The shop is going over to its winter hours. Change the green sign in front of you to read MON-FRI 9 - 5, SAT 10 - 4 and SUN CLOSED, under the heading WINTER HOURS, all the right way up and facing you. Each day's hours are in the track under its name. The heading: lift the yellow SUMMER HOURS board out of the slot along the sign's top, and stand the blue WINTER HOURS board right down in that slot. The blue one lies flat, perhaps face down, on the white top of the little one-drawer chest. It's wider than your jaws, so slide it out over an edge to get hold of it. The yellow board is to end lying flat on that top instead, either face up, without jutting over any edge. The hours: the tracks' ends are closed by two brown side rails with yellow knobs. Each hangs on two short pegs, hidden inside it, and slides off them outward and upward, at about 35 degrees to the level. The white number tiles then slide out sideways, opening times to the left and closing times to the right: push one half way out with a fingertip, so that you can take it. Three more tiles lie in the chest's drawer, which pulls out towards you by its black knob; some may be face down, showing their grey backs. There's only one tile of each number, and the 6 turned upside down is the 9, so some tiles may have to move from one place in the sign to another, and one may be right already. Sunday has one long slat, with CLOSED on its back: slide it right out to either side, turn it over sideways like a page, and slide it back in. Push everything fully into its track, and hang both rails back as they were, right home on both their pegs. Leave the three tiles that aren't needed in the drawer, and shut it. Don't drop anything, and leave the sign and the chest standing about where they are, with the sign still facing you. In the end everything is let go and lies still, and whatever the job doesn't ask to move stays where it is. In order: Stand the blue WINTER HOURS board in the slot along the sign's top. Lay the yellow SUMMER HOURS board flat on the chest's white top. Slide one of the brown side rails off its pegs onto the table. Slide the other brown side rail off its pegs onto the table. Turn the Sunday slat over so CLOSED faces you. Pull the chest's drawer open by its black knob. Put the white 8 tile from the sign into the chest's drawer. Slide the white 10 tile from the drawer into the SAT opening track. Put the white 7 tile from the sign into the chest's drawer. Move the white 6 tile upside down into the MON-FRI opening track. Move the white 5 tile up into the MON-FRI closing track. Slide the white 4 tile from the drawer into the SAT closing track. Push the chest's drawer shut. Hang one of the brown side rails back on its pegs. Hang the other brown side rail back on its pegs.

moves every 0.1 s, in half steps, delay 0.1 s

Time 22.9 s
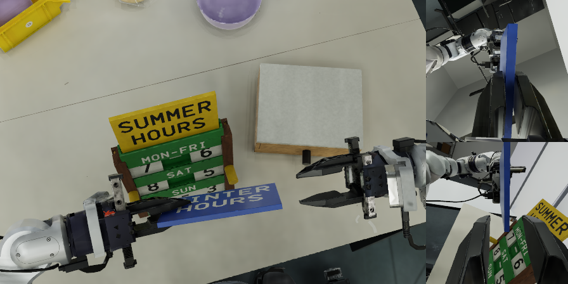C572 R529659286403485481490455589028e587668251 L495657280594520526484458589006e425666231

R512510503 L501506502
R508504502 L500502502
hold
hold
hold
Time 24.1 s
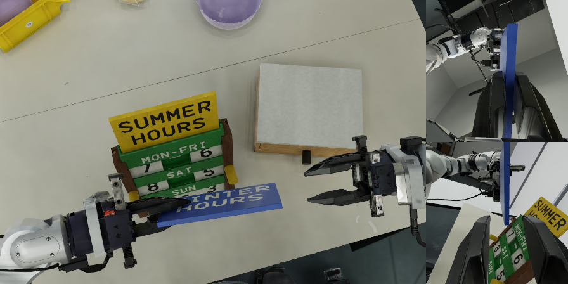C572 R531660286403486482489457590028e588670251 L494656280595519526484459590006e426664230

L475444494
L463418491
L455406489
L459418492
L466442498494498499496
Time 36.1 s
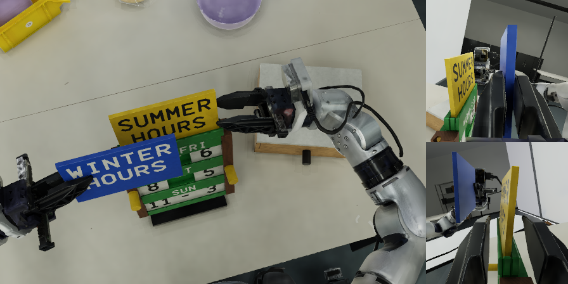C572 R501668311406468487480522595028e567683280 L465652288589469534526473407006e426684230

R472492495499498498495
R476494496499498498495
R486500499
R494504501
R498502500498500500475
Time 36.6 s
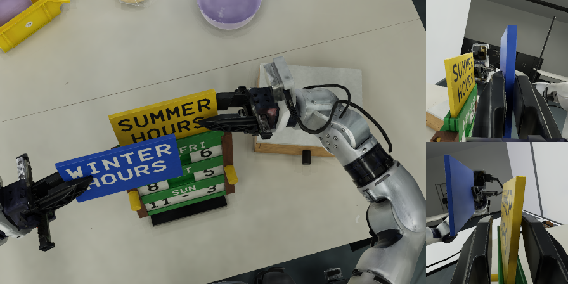C572 R497666310406468487479522595024e565683281 L465652288589470534526473407006e426685231

R498502500498500500475
R500502500498500500488
R500502498500500500495
R500502498500500500495
R500502498500500500495
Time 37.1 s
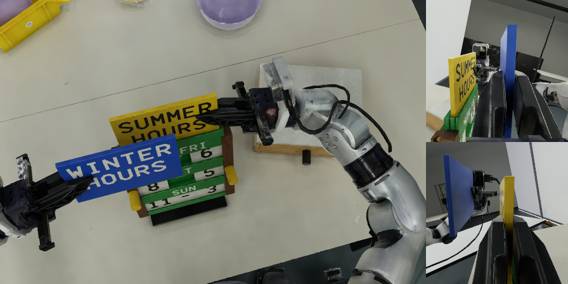C572 R497666310406468488480523595006e565683281 L465652288589470534526473407006e426685231

R500494500
R500484502
R499472506
R500462508e487492509
R513446507e492486508 Le504512509
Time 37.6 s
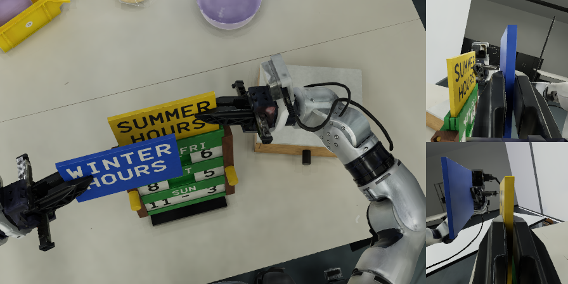C572 R496664311405470488480525595005e566681281 L465652288589470534526473407006e426685231

R525440508 Le504512509
R532448504514508495495
R535462509517516488495
R534472504525522481495
R530478503530524478495
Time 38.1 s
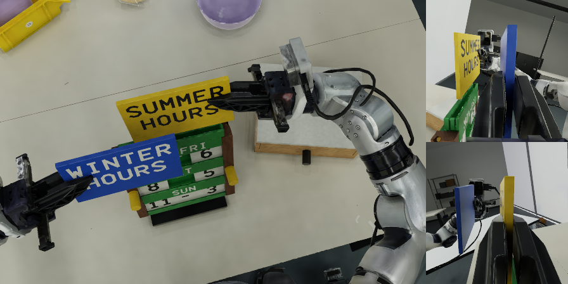C572 R502655312403477492487518598006e568676280 L465652288589470534526473407006e427686232

R528482503533526475495
R528482505533526475495
R530480505533526475495
R532482506532526477495
R531488508532528477495 L504498507e504506515
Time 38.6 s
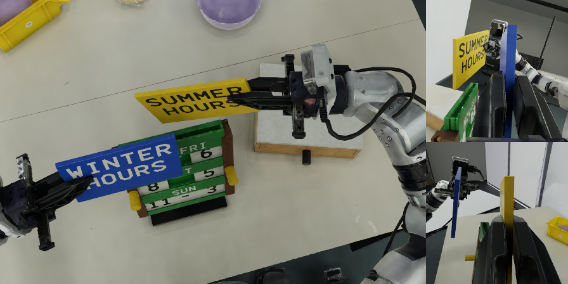C572 R509652312400497505506496600006e575668275 L465652288589470534526473407006e427686233

R531494508532528477495 L509496514e506504524
R531506508533528475495 L515492530499500504496
R533514508533528475495 L521492542
R531524508534526477495 L531490559495500505496
R530528505534524479495e524484450 L535486568493502504496
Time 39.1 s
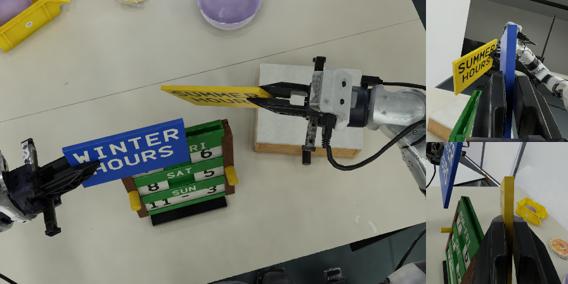C572 R516656312404514524520473594006e580662266 L469649294589470533526475407006e429685240

R519514505528516486495 L526492554493500504496
R518514502530516487495 L524522555493500504496
R523524506535520484495 L527546558495500505496
R518520502528516486495 L525536543
R511510497531510493495 L517530531
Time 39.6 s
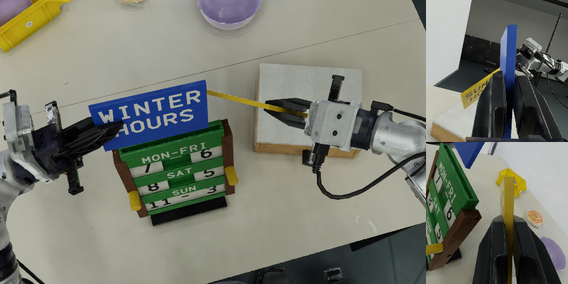C572 R521666313412525541526453584006e582654256 L475652307590473534526472408006e432684249

R523536506529516493495e493480478 L515526522501500504496
R537570509530526478495 L515518516
R539584509528528476495 L509508506
R541584508529528474495 L506498499
R540578506531526473495 L507496498
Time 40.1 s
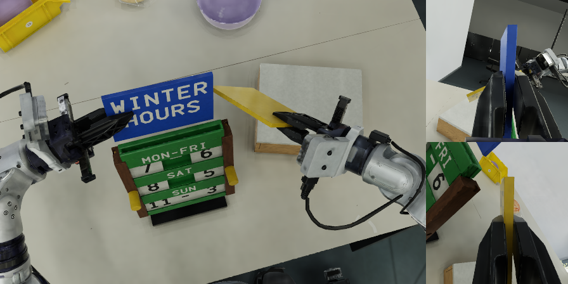C572 R526677313422524558531434568006e579646250 L476655310590475535528472408006e434685251

R538574505531526473495e509510498 L507496498
R538574505530526470495e512518503 L507496498
R542576506530528470495 L505498497
R546580505528528468495 L503498497
R542570504530526470495
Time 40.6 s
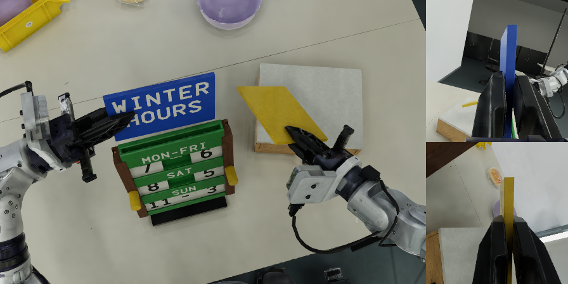C572 R533691313439522576528416546006e581650252 L476655309591475534527473408006e434685252

R540564504532526469495
R542560504532526469495
R540558504535526467495
R542558504535526467495
R540558504535526467495
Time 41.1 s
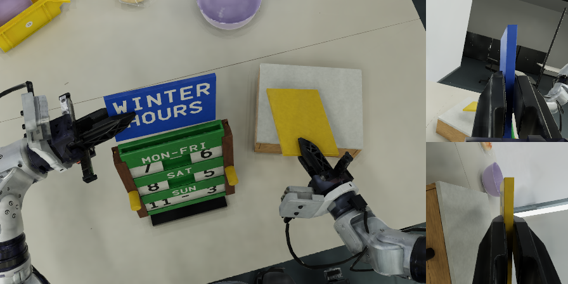C572 R539705313459514590517404523006e584663257 L477655309591475534527473408006e434685252

R540554504533524467495
R538550503530522468495
R529532501522514477495
R516528502514506485495
R509526504509502490495
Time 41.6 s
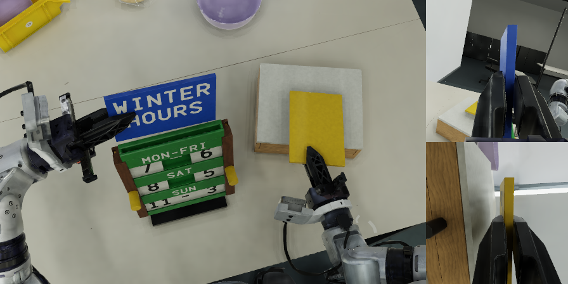C572 R545715313474505596503400506006e584681260 L477655309591475534527473408006e434685251

R503532505506500493495
R503518503508500494495
R502514500505498495495
R500512500505498497495
R498516500
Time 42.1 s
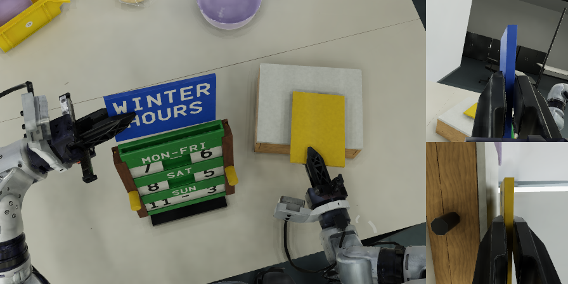C572 R546720314476504597501400505006e582685260 L477655309591475534527473407006e434685251

R496516499
R498508500505496497495
R499512498
R497516495
R498514493
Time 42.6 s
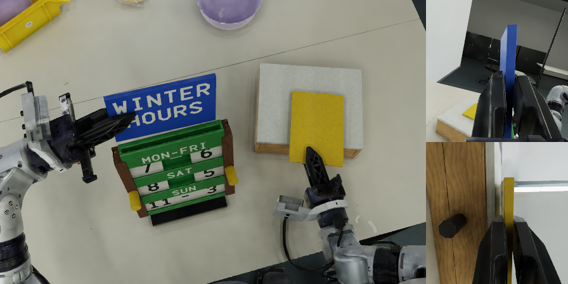C572 R545722315475501597501400501006e582687261 L477655309591475534527473407006e434685251

R498512493
R498510493
R498510493
R498510491
R498510491
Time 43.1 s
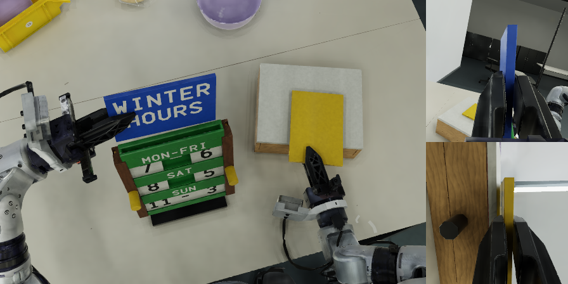C572 R545722315475501597501400501006e581688261 L477655309591475534527473408006e434685251

R498508493
R499508494
R501508496
R501506496
R502506499
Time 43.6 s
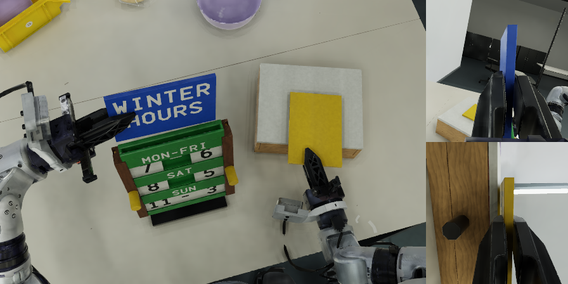C572 R545722315474500597500400500006e582688260 L477655309591475534527473408006e434685251

R502504499
R500504498
R500504498
R500504498
R502504499
hold
R500502500498500500519 L501506496
R500502500498500500519 L502510490502502499496
R501492502504500501513 L503512486
R499484506508500502500 L503508486507502498496
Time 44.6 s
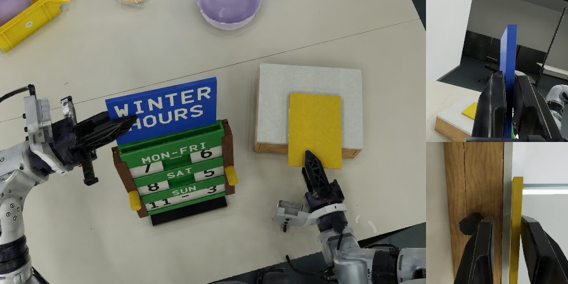C572 R545725313474506596499400506023e582688260 L477657308591475533526473408006e434686250

R499484506508500502500 L505508489507502498496
R501488506 L503510495
R503490497 L505510497
R503492488 L504510499
R509494465 L504510499500498498496
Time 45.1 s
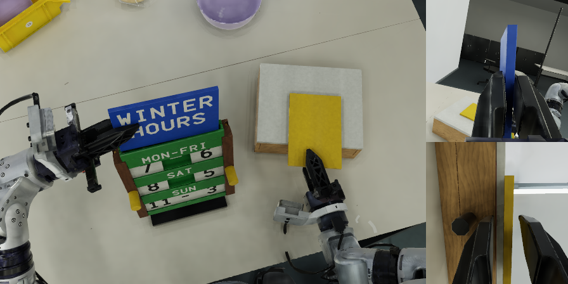C572 R546723313474503597500400503023e582688259 L478659307591473532525475407006e434689249

R512496449 L500510498501498496496
R500496442494500499500 L499508498504498493496
R483494442490498498500 L497506497504498491496
R458494453481498493500 L499502498503498495496
R445498462473498491500
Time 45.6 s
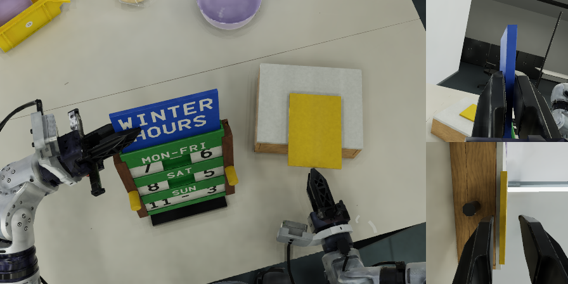C572 R545722303475508596498400507023e583687257 L478661306589469533525474407006e434692248

R455502475475498492500
R479508478473498491489
R496512485481498493489
R497510489486498497494
R496506491492498500500
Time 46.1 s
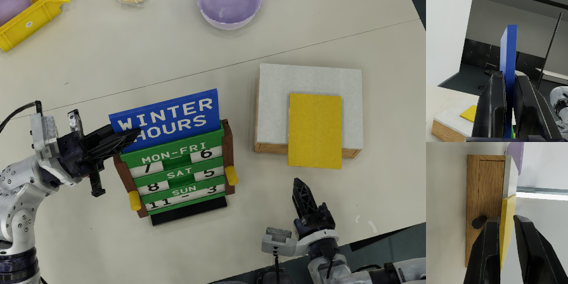C572 R539721300475521594493402520013e581690259 L478661306589469533526475407006e434692247

R496504493
R494502492
R492502492
R493500494e500506492
R493500494
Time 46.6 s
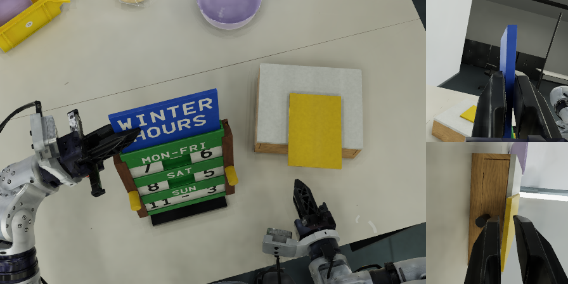C572 R540723299475525594492403523013e581690259 L478661306589469533526475407006e434692247

R492490498
R490488500503498505500
R492494498
R493494496
R497498497
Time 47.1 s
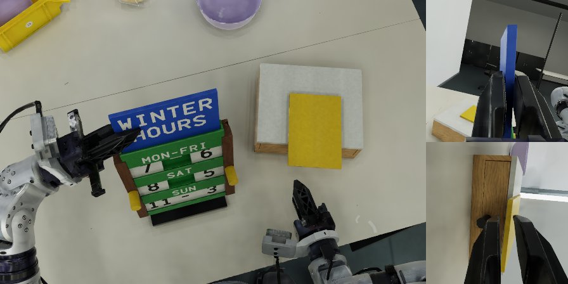C572 R539722300474523594492403522013e582690258 L478661306589469533526475407006e434692247

R497498497
R495496497
R497496497
R497498497
R495498497
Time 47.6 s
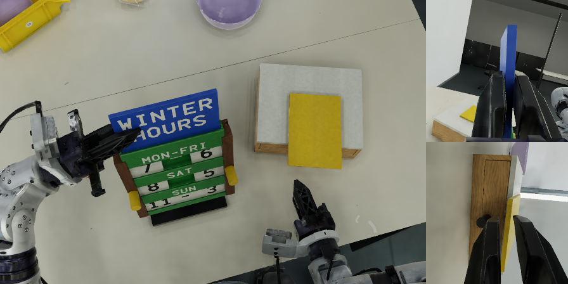C572 R539722300475523594492403522013e582690257 L478661306589469533526475407006e434692247

R495496497
R495496497
R495496497
R503496497491498502500
R501494494487500501500
R505486495482500500500e521512406
R501460506487500501494
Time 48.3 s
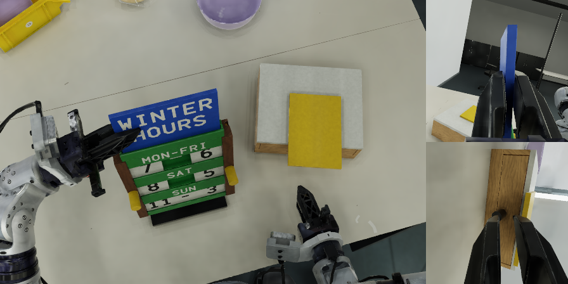C572 R541726296476537590492407536013e584690251 L478661306589469533526475407006e434692247

R507448520489496495494
R500458518496494499500
R504464517502494499495
R505478512500494498495
R509490504494498501500e502492482
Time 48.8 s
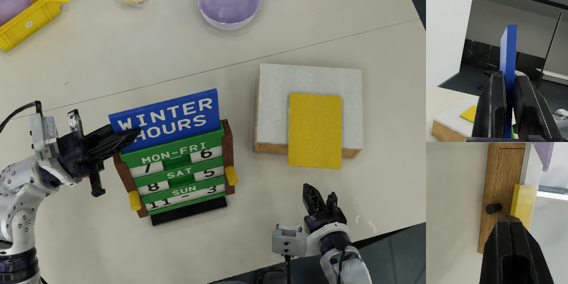C572 R544720299477543587489410541000e585692236 L478661306589469533526475407006e434692247

R510492502491498502500e500494482
R510490502494500501500
R506492501
R500494500
R496494499
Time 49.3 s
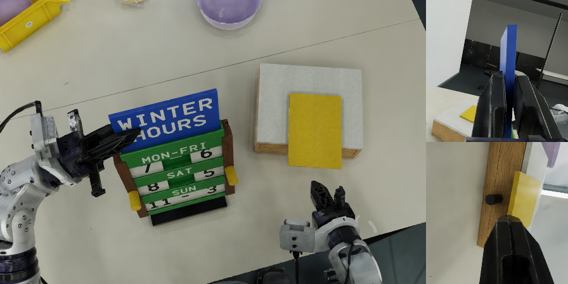C572 R547720300478547586488412545000e585690233 L478661306589469533526475407006e434692247

R495494497
R495496497
R495496497
R494494499
R494494499
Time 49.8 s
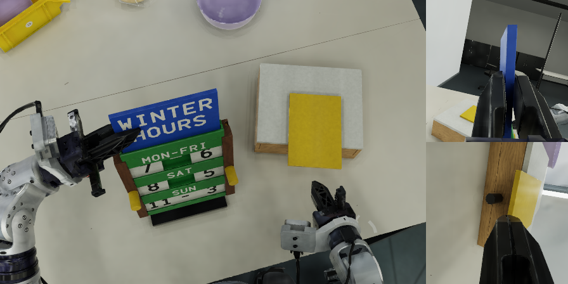C572 R547720299478547585487412545000e586690233 L478661306589469533526475407006e434692247

R492494498
R492494498
R492494498
R493494496
R492494498
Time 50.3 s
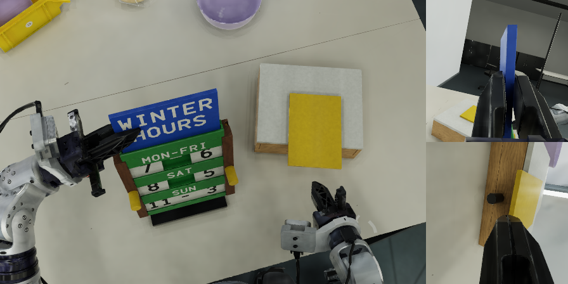C572 R547720299478548585488412546000e585690233 L478661306589469533526475407006e434692247

R492492498
R494492501
R494492499
R495496505 L500506498
R497500512 L500512498
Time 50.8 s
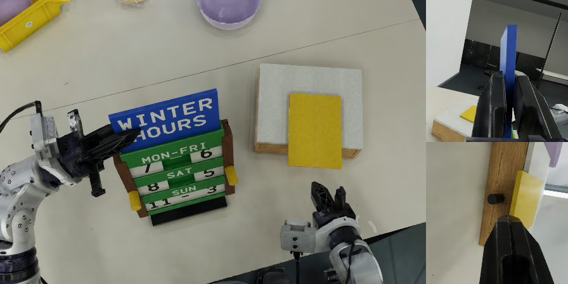C572 R547720299477548585488412546000e585691233 L478661306589469533526474407006e434692247

R500510516 L501514496
R509520523 L501514496
R519526525497504497500 L500510498502500500522
R532534528494508492500e493514502 L500508498501502502522
R543540533491510487500e492516506 L500504500501500502516
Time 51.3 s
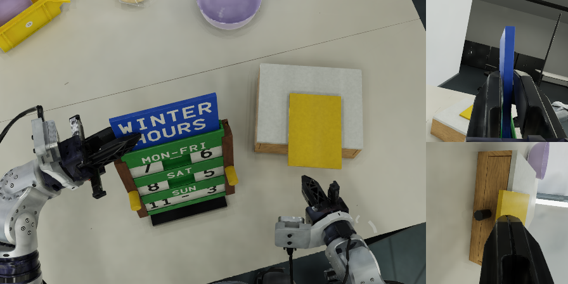C572 R541716302468542585492409541000e585692235 L478663305589467532525475406025e435694246

R554548540490514483500 L500506502
R564558549488516481500 L500506502
R573570555484522480500 L500506502
R584578560483524477500 L492508500
R592578563481528475500 L483510496
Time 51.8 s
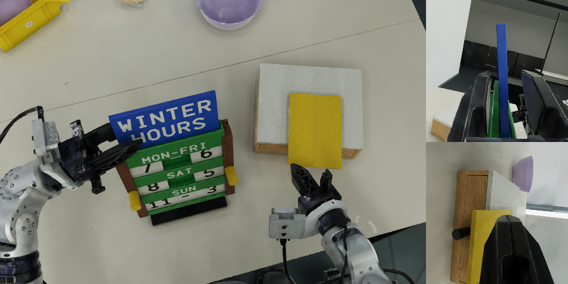C572 R537712307461537585493407537000e584695239 L477663305589468533525475406026e434694246

R594578562481528475500 L462516489
R594574562481528477500 L447520483
R595576560481530477500 L451522482506496508500
R596574560482530479500 L463520481513492515500
R597574559484530480500 L476520482521488524500
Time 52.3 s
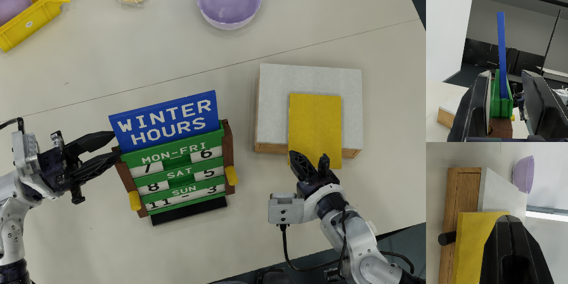C572 R537712313461538584491408538000e583695243 L469668302590471534528478406026e432694241

R596576554482530479500 L484520480526486529500
R597568550484532480500 L491518479529484532505
R596568544484532480500 L493518480529484534505
R596566529482532481500 L491518479529484534505
R593558523484530480500 L491516479529484534500
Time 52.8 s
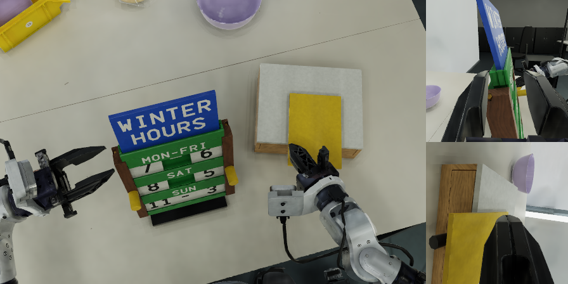C572 R537713314461539583490408539000e583695244 L466673298591485539540503408031e430694234

R585542506486526482514 L488516481531482534500
R579526499489522485507 L488514481530482536500
R560520498494510490512 L486514480530482536500
R545522503499500498508 L484514480529482534500
R531522508502492500517e504488466 L482512479529484534505
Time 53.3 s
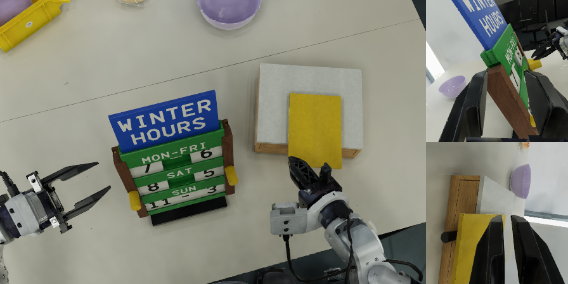C572 R534707305452536580490407536014e585692239 L463678293587499549547532418032e429694226

R529524509501490502512e503492470 L482510479529484534505
R526526512501488504514 L484512482530482536500
R528532513497488503509 L484514482530482536500
R529534517497490505511 L488516483530482536500e502498457
R528534521497492505507 L492520484529482534500e506500458
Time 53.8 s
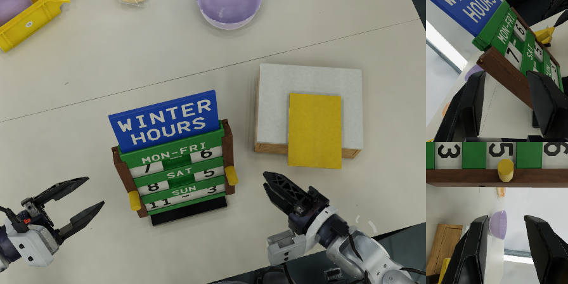C572 R522699296425519564493403521035e586690234 L460682289579509560544559433037e430695218

R527534525497492505500 L498524483529484534500
R524534528495492505500 L502526484531484534500
R528538536493496504500 L508532485528482536500
R530542544489502502500 L511536488528482536500
R545554560484514496500 L515540489528484538500
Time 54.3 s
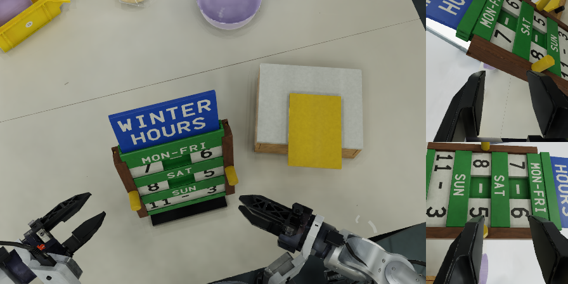C572 R513692287409504541501401511039e586689236 L460689286568514572534581452037e433699210

R556562575483524492500 L517542490526484535500
R564566585482532489500 L514532491517488525500
R563566587482534488500 L512528493513490522500
R564566585482534488500 L512526495512492519500
R566566586482534488500 L512530493512492517500
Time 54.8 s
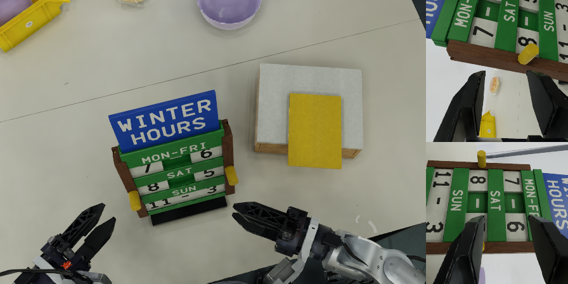C572 R512692286407502538502401511039e586689237 L463695285558514580521593468037e439704205

R563562581484532488500 L512528493509494514500
R556556573486530488500e497510497 L510520494504496509500
R548548563488526489500e497510497 L510518494502498507500
R543542552490522489500 L510520494502496507500
R535534541492516490500 L512522493504496509500
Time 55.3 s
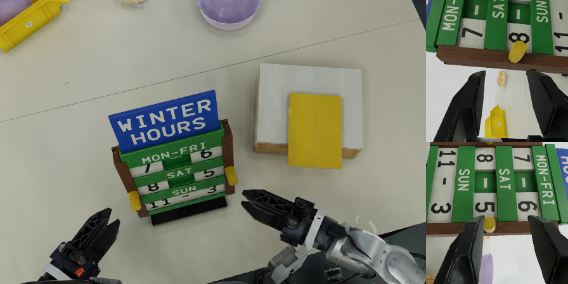C572 R516697292411507545501401516039e586690237 L464698285553514584514596476037e443707202

R527526533493512494500 L512522493506496510500
R519518523497510495500 L512518495504498507500
R511512513499506498500 L510514494
R507508506 L508510494
R503504503 L507508496
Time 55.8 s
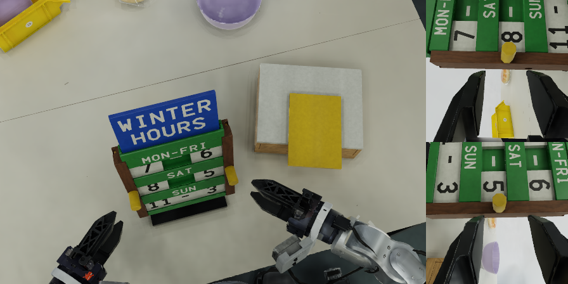C572 R520700296414510550499402518039e586690237 L465700284550513585508598480037e446709201

L505508495
L505508495
L505506497
L504502499
hold
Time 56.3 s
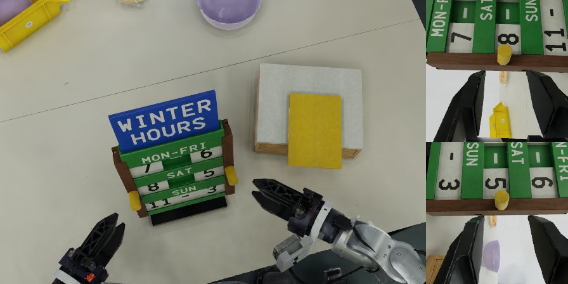C572 R520700296414510550499402518039e586690237 L466701284551514585509597479037e446708201

hold
hold
R510506502499504498500
R517514506497510495500
R538528511494520490485
R554540515491530486485
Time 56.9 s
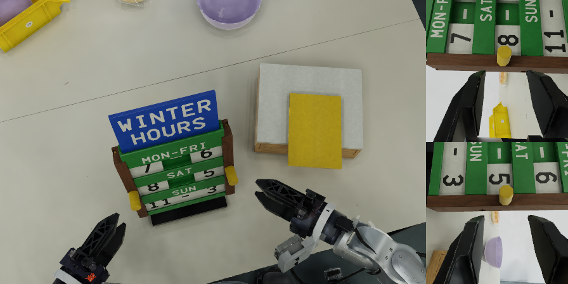C572 R523702296417513554498402521033e586690234 L466701284551514585509597479037e446708201

R566546518492534484480
R567546520492534484488
R552536517495526486493
R553538517495524486493
R552538515495522488494
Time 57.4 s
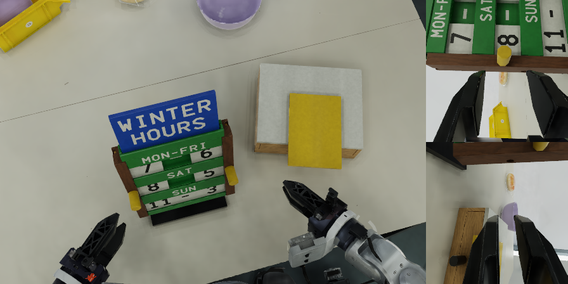C572 R535711298433525570493404528010e585689227 L466701284551514585509597479037e447708201

R552538515493522488500
R540528512496518491500
R533522508496518491493
R530522505494518490493
R524520504494516492500
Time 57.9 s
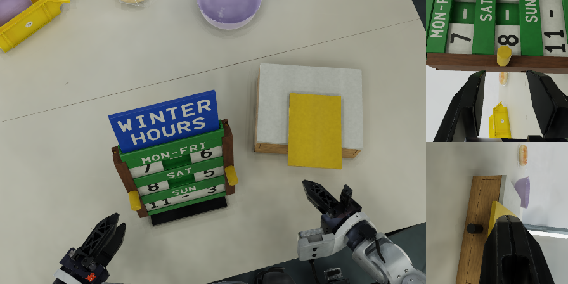C572 R544716300446533578491406533000e584689225 L466701284551514585509597479037e447708201

R516516502496512493500
R514516501495510495500
R512514501495510495500
R508512500497506497500
R509508498494516490500
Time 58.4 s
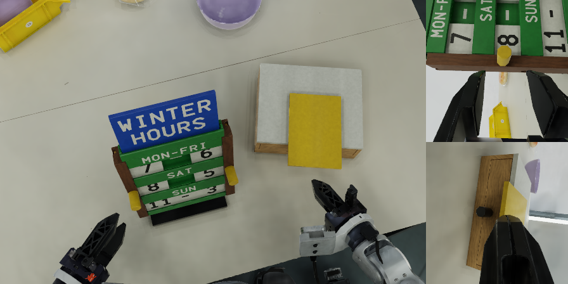C572 R547719300454537581490407537000e583691223 L466701284551514585509597479037e447708201

R509508498489528485500
R507502498490534483500e471546491
R501498496491532486500e467552498
R501500494495518488500
R499500496496506493500
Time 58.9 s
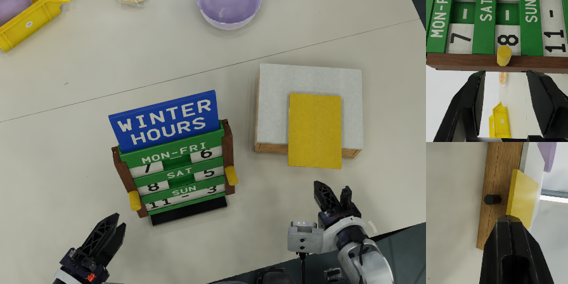C572 R548719300475546585490411544000e579697222 L466701284551514585509597479037e447708201

R497502495
R495502497
R495500497
R494500499
R496500499
